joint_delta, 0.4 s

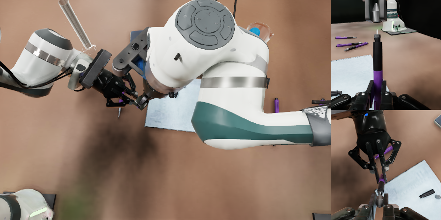R joints 29 36 41 -93 -32 135 25, 340 148 213, 13 27 -95, 83 -56 -5, 13. L joints -22 26 7 -131 -77 101 158, 358 189 109, -38 -87 -30, -91 40 0, 14. Camera 111 90 748, 33 2 -94, 6 -100 0

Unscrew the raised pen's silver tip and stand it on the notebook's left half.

R499501501501501503498487 L500501499501499501501486
